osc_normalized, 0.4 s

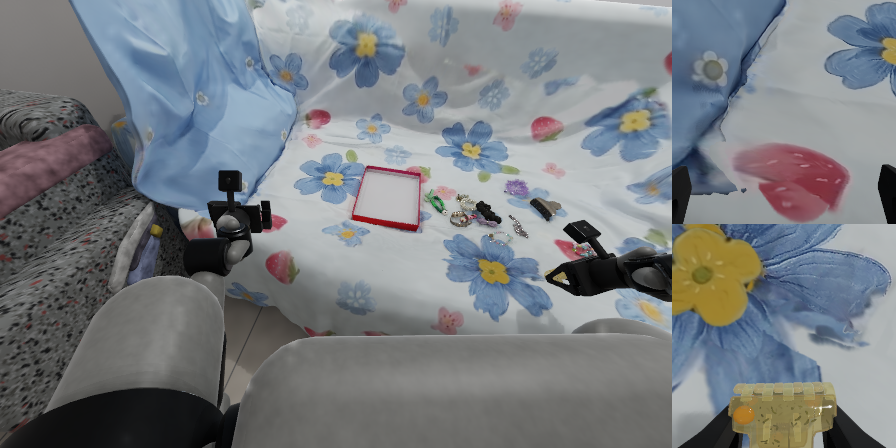R 371 -454 110, 47 11 -88, 25 -97 1, 36. L 540 272 181, 93 1 -37, 1 -100 0, 89. Base. Camera 60 62 617, 69 -1 -72, -1 -100 1

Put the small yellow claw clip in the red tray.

[-0.002, 0.014, -0.001, 0.007, 0.007, 0.009, 1.00, 0.000, 0.000, 0.000, 0.000, 0.000, 0.000, -0.97, 0.000, 0.000, 0.000]
